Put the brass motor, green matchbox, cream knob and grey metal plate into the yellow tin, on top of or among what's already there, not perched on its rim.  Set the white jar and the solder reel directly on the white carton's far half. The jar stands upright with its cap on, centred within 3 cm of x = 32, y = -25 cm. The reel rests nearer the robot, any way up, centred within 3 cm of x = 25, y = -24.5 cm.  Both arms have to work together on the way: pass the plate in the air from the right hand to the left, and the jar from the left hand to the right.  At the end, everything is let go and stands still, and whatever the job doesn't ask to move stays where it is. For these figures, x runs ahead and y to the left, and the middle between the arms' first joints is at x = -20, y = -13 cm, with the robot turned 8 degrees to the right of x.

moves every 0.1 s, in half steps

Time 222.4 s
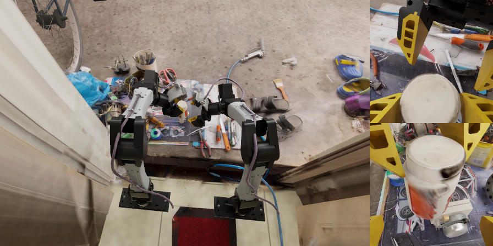C561 R510701375412545514515499599088 L503693377577562517523497403049

R458506510492502502500
R460510508492502500500
R470508505492502500500
R474504507494502500500
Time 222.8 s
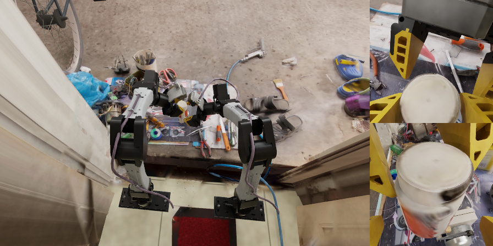C561 R506702376412546514516501599088 L503693377577562517523497403049

R474502509
R472502509
R470500509
R472498511
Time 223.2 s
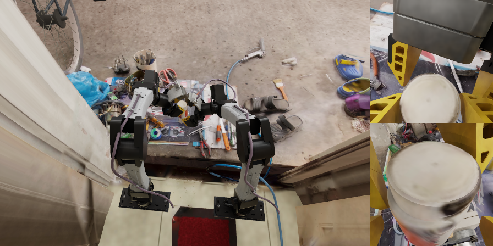C561 R503704376412546513516502599088 L503693377577562517523497403049

R470496511
R476492511
R482490509
R486490511
